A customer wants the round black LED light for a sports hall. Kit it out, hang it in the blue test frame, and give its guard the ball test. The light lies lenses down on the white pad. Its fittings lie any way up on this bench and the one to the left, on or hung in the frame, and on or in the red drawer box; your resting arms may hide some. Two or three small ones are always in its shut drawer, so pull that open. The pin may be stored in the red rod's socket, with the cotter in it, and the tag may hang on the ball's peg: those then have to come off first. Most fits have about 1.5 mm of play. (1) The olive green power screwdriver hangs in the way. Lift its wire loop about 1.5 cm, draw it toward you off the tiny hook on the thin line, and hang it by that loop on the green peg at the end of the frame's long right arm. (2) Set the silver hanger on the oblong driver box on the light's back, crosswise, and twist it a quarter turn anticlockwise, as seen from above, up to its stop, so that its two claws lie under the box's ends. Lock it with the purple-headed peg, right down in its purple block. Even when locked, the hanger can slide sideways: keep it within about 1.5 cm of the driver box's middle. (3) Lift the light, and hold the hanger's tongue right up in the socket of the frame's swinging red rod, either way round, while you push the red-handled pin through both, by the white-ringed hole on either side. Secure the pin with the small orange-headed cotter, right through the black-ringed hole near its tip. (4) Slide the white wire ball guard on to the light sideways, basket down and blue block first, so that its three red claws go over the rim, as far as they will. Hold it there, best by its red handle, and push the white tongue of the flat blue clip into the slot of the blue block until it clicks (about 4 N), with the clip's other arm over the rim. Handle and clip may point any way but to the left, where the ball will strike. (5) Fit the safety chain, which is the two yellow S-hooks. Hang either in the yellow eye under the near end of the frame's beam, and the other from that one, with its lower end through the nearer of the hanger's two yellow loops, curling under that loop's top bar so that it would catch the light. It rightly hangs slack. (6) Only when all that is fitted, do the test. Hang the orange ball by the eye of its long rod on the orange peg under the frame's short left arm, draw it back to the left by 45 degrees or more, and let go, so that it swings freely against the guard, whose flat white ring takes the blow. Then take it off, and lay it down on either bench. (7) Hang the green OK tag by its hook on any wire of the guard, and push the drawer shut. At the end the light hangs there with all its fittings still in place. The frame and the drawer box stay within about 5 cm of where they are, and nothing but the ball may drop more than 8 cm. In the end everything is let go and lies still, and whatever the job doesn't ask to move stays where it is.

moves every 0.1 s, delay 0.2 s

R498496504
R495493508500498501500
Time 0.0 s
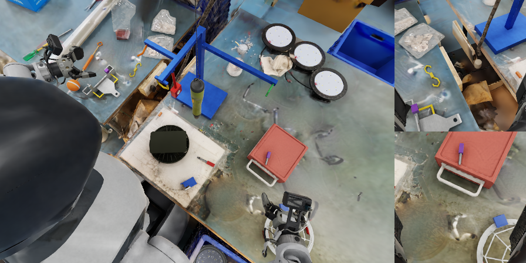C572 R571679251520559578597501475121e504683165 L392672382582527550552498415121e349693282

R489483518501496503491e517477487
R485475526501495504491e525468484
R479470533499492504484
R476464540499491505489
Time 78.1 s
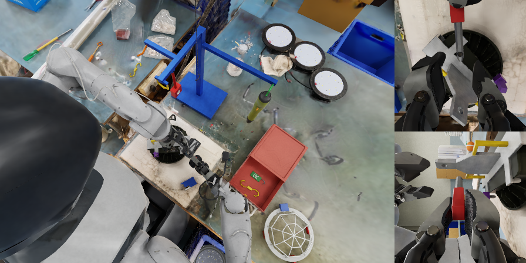C572 R492711291434505575508600499013e528670175 L480701297528595489442508419026e397637347

hold
hold
hold
R505497499 L497501500499497500500
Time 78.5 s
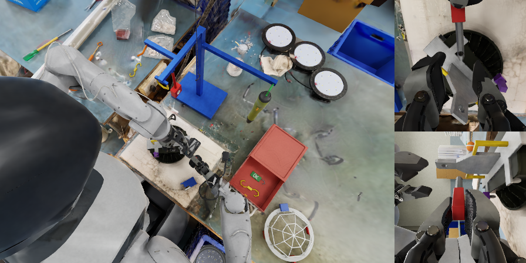C572 R492711291434505575508600499013e528670175 L481700297528595489442508419026e397636348

R509494498 L495501500498493500500
R522488496 L489501501494485501500
R531483494 L485500501492479501500
R544477492 L480499501489472501500e473506504
R550473490 L476499500486467501500e467509503
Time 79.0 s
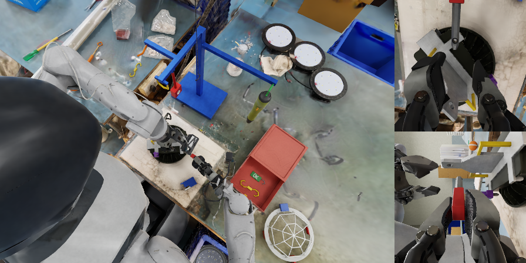C572 R497708290434505575506600499013e530667174 L478701298529595489457503410026e393637348

R554471490 L474498500485467501500
R554471490 L473497498484468502500
R549474491e504490500 L473494494479470502500
R544477493e503495501 L474492492475472502500
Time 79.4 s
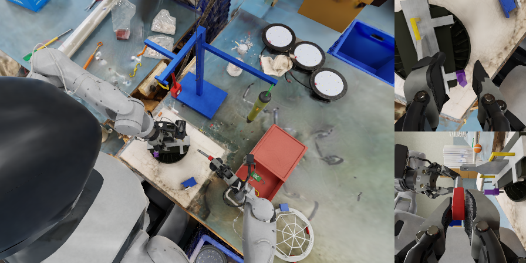C572 R515697285434504575506600499013e533659173 L468700298534593486503484401026e379642349

R534481494 L481497497474472501500
R528485496 L488502501474471500500
R519489498 L490506504474470501500
R513492499 L491507505475470501500
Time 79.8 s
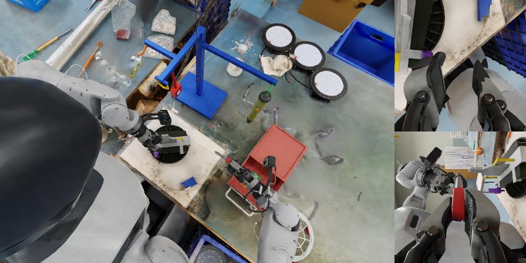C572 R531688282434505575507600499013e535656173 L460697296541586469542452423026e360650344

R505496500 L492509506475470501500
R503497501 L492510506475470501500
R501498500 L493511507475470501500
L493511507475470501500
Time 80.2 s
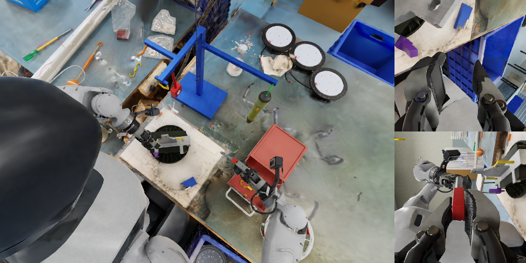C572 R535686281434505575507600499013e535655174 L458699298557572461566431471026e343658333

L493512508475470501500
L492512507475470502500
L492513507475470502500
L493513506475470501500
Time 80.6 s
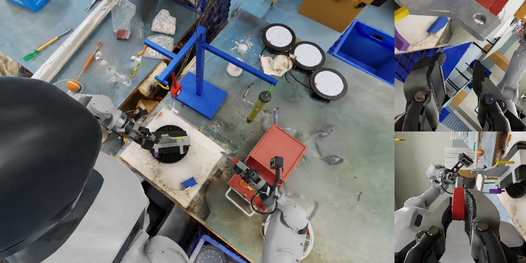C572 R535686281434505575507600499013e535655174 L456702302574558466566431528026e330659322

L492514506475471502500
L492513506475471502500
L493512506476471502500e489509472
L494512505475471501500e490515467
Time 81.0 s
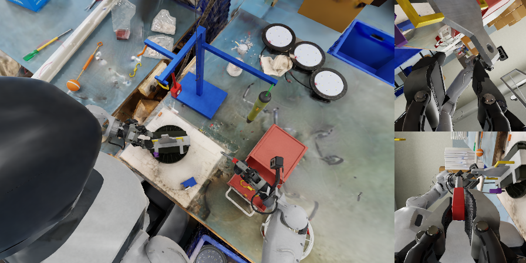C572 R535686281434505575507600499013e535655174 L454706306586549483543451576026e323657314

L495509505477473500500
L495509504480477501500
L497507503484482500500
L498505502488485500500
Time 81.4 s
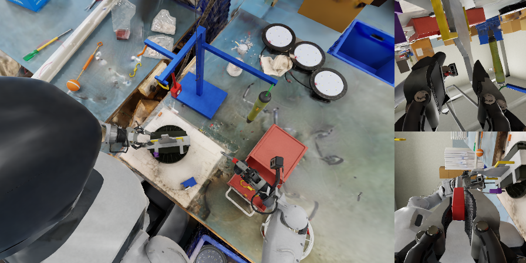C572 R535686281434505575507600499013e536655174 L452711309588548503507481598026e320661303

Re503495502 L498504502492490500500
Re503495502 L500502500495495500500
L500501501498497500500
hold
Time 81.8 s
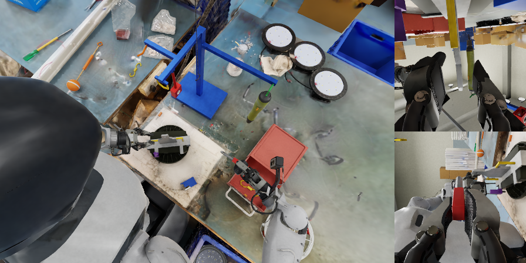C572 R535686281434505575507600500013e536654174 L451713310587549512489497599026e319665297

hold
hold
hold
hold
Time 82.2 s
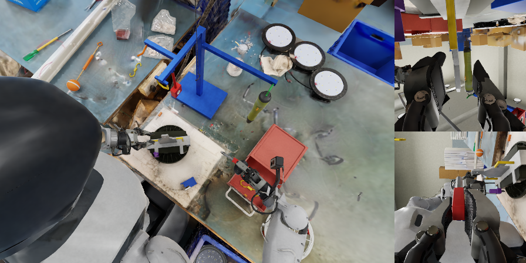C572 R535686281434506575508600499013e536654174 L451713311586549513487498599026e320665296

hold
L505503500
L511506500
L521511501499501500500
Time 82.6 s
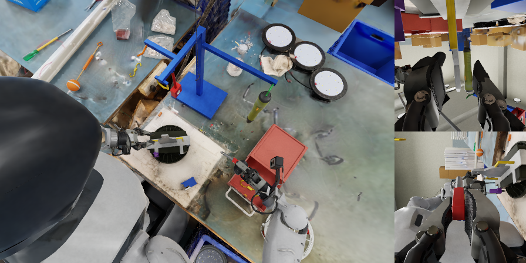C572 R535686281434505575507600499013e536654174 L451713311586549513487498599026e320666296

L529515502
L529514504
L525512503
L518508503
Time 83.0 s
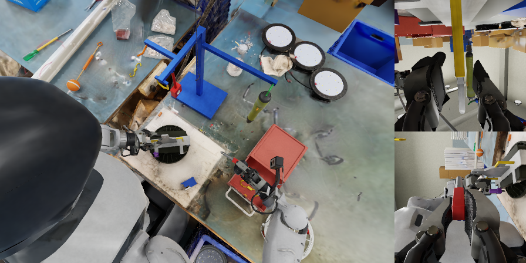C572 R535686281434505575507600499013e536654174 L460718310586549511488499599026e327675294

L512506502
L506503502500501500474
L502502501500501500474
L500501502500500500486
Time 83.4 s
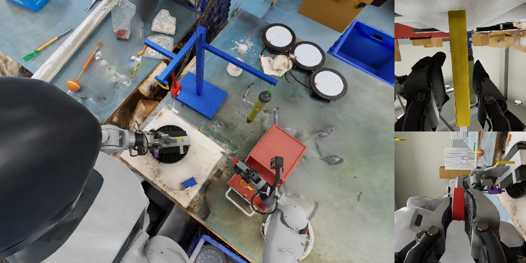C572 R535686281434505575507600499013e536654174 L467721311587549511488499599020e334682293

L499501501500500500493
L499501501500500500493
L500501501500500500493
hold
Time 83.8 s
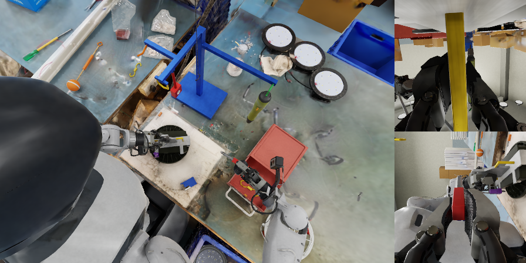C572 R535686281434505575507600499013e536654174 L467721311587549511488499599009e334682294

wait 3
R495498501500498497490 L499496501
R491496501499496493490 L499490501
R479489500497491485490 L500480501
R469484500496488479490 L502470500
R458476501496483472490 L504463501
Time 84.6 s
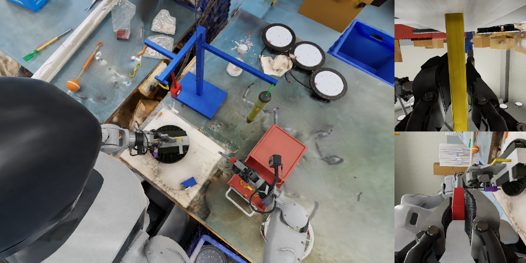C572 R532685281432512572515599498013e537652174 L466720311586550510488500599009e334682294

R452475501494480468490 L506457501502500496493
R449469503496479466490 L509463512502493496493
R448468503497479466490 L513468522501487496493
R448467507498479468490 L518474533501480496493
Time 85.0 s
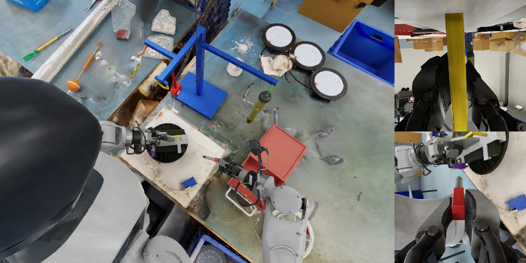C572 R515680280429549551555584496013e539645175 L466712312584552512486500599009e334682295

R449468511500478469490 L521476539502475495493
R451469517502479472490 L522479541502474496493
R457472519503480472490 L522481540501474496493
R465476526505482473490e509439566 L522480541501475496493e559522487
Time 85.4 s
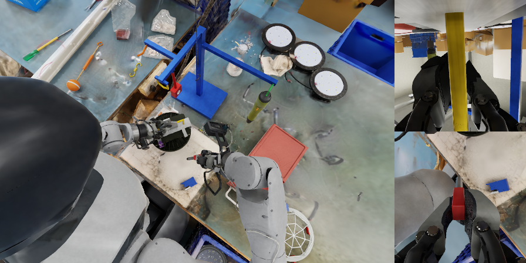C572 R496670282447580529585552512013e544649194 L470707326576552539455499589009e346690291

R468477533508482475490e499442566 L521479540502475496493e562516489
R477481544513484483490 L518481535502478496493
R484485552516486490490 L516482529502483497493
R489490553515489496490 L512485519502489497493
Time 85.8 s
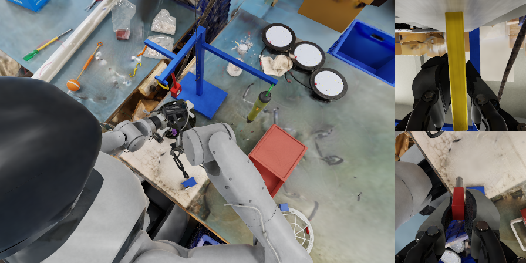C572 R483662294469591527591520537013e548631218 L476705342557552564426499567009e367698286

R492493551515490500490e494493519 L509485513503494497493
R496496542512492501490e496493511 L505486508503497497493
R500497533509495500490 L503486506503499497493e508501491
R499497522506497500490 L502486505503499498493e506501490
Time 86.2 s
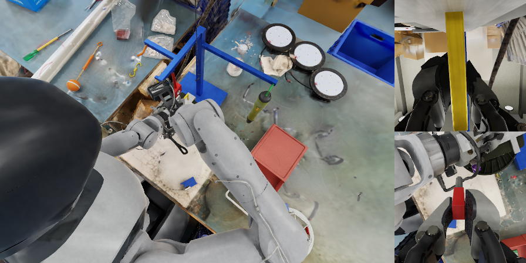C572 R480657315468585542584504554013e545627230 L480704348548552571417500556009e379699285

R498500513504498500490 L500488504502498497493
R499501506 L501489503502499497493
R499502502e500495500 L501489503502500498493
Re500495500 L501490503
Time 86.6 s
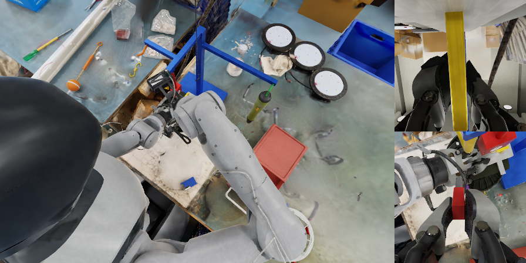C572 R480656323467581548581499558013e544626232 L480703348547552571417500555009e380699283

L500493503
L500496501
L501498500
hold
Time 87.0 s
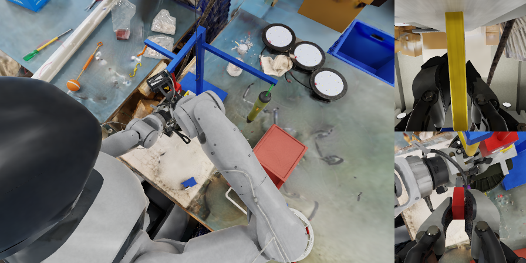C572 R479657324466581548581499558013e544625232 L480701349548550572417500555009e380699283

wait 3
R499499498502501503490
R498498496504502505490
R495496489509504512490
R493494484514506518490
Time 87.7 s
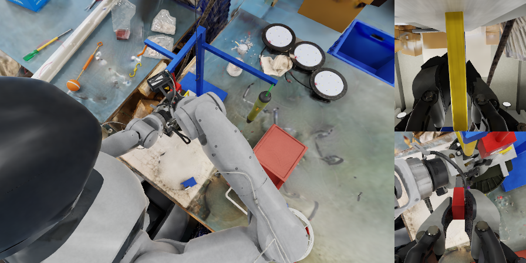C572 R479656324465579550582500557013e545627229 L480700349548550572417500555009e381699283

R494495479516509524490
R494495476518510528490
R501502481512510529490
R507509488504509530490
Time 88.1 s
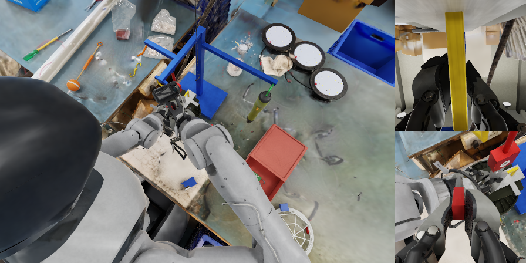C572 R475651319451552570585512551013e548636212 L480700349548550572417500555009e381699283

R516515499497508532490e492522470
R520519505492506532490e493521482
R527523513487505533490
R529524517484503534490
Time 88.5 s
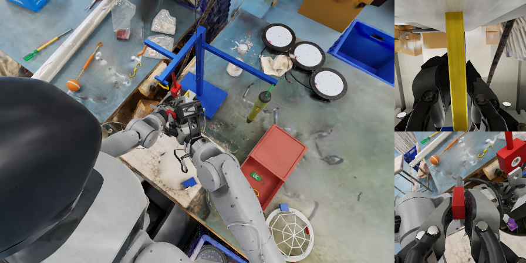C572 R477653316443524578577547543013e546645195 L480700349548550572417500555009e381699283

R532526522482502533490
R532528523481500533490
R530525522483500530490
R526523521485501527490
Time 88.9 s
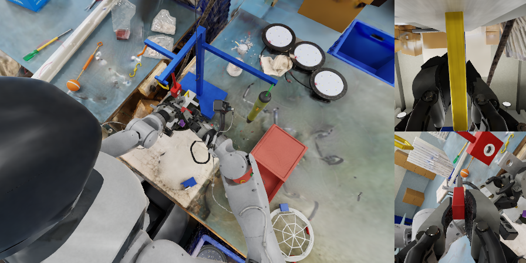C572 R489661323436512576545586525013e545652197 L480700349548550572417500555009e381699283

R519518516488500521490e494520517
R515516513490500517490e494518514
R510508510494501512490
R506506506496500507490
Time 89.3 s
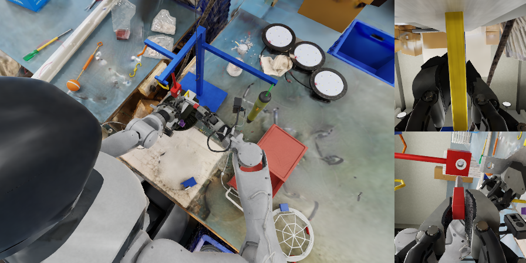C572 R499668330434504575511599505013e543658204 L480700349548550572417500555009e381699283

R502502502498499503490
hold
hold
hold
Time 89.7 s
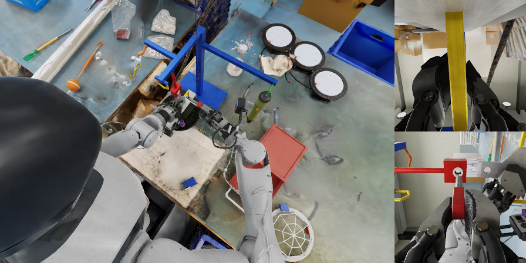C572 R502670332433502575503600500013e542661206 L480700349548550572417500555009e381699283

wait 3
L500497500
L500494500
L499494499
L500493499
L500493499501500499493
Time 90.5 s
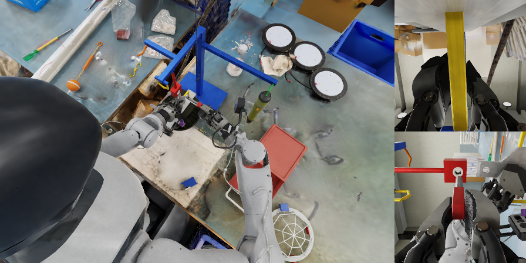C572 R502670332433502574503600500013e542661207 L480699349548550572417500555009e381699284

L500493499
L500492499
L499493499
L500493499
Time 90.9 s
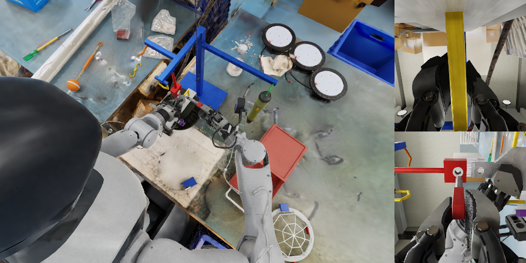C572 R502670332433502574503600500013e542661207 L481697349548549573417500555009e382699284

L500492500e504500494
L500492500e505500493
L498493500
L498496499
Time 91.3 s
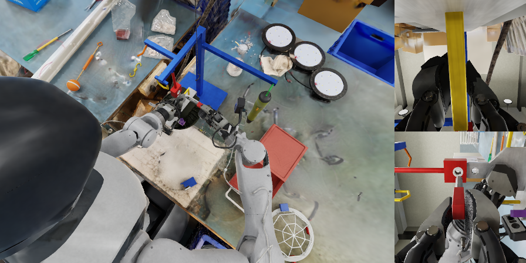C572 R502670332433502574503600500013e542661207 L481694349549548573417500556009e383699283

L499494500
L499493500
L499492500
L499492500e506500491
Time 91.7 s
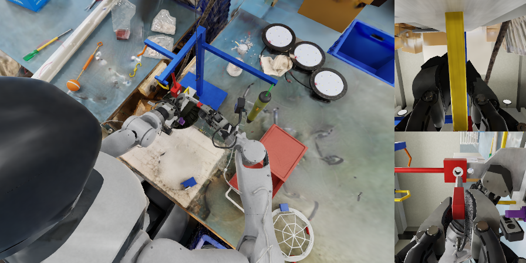C572 R502670332433502574503600500013e542661207 L481692348548549573417500556009e384699282

L500492500e507500489
L499494500
L498496500
L499495500
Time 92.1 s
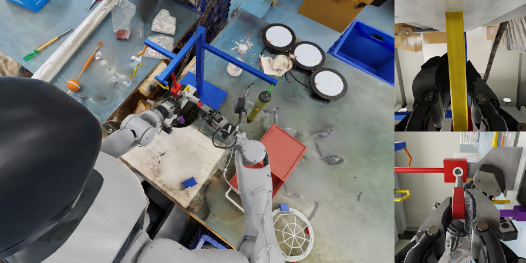C572 R502670332433502574503600500013e542661207 L481688348549548573417500556009e387699280

L499493500e505499493
L499493500e506499492
L499495499
L499494499
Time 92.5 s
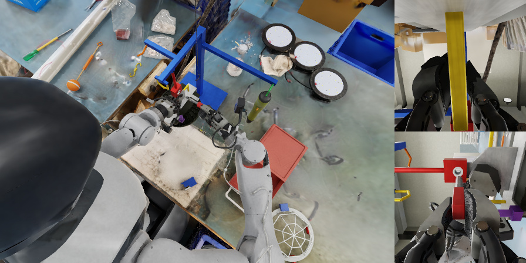C572 R502670332433502574503600500013e542661207 L481686349549548573417500556009e388699279

L499492500
L500490501
L500490501
L500500500500500500493
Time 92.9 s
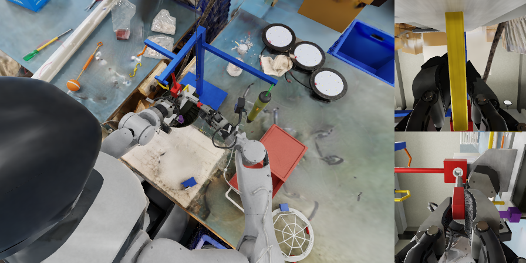C572 R502670332433502574503600500013e542661207 L480686348548550572417500556009e390698279

hold
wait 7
L500501500
hold
hold
